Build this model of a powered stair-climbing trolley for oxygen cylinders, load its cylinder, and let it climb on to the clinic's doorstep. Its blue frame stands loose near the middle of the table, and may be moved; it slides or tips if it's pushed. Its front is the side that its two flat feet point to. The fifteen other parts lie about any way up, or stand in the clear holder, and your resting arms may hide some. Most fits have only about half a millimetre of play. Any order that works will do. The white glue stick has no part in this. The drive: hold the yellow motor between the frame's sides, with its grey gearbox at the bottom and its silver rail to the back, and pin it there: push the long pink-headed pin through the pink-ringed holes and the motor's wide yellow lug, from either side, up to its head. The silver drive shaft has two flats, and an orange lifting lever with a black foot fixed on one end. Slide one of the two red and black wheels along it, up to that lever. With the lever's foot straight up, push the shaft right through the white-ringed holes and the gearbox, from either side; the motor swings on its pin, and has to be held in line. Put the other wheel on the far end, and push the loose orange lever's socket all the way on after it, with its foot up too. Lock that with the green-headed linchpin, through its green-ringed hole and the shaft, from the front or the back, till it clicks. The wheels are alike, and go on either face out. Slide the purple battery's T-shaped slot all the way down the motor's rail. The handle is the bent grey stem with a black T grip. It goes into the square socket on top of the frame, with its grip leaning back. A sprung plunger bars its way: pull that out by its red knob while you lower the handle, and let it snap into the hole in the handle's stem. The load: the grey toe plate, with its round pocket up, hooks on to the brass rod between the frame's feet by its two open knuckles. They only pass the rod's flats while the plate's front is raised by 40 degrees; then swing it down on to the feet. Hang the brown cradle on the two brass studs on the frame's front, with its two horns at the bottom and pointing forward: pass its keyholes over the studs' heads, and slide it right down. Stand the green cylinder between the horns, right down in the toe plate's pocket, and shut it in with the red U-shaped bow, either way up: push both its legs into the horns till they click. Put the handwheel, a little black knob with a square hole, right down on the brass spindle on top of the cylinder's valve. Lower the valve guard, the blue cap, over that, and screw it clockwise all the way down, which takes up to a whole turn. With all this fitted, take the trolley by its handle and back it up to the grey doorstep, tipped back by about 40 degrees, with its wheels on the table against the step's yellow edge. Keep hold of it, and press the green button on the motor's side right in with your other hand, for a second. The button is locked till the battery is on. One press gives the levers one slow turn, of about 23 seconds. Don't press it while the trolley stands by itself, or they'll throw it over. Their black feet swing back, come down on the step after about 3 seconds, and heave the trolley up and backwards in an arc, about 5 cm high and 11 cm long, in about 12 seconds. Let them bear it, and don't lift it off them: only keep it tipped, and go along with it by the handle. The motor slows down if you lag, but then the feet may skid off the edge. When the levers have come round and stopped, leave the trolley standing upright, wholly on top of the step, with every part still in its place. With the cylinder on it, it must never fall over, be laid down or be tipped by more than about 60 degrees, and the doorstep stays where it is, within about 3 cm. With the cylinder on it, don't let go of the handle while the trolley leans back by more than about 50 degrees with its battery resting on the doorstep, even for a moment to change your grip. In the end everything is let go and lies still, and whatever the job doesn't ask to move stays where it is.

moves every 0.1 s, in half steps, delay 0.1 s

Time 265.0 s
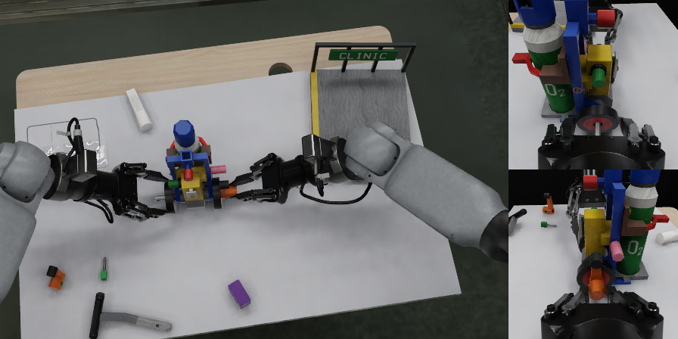C570 R482809355418557495495501600021e600729298 L459809354572569508508503400060e390729264

L504500499
hold
hold
L502502498502502500514
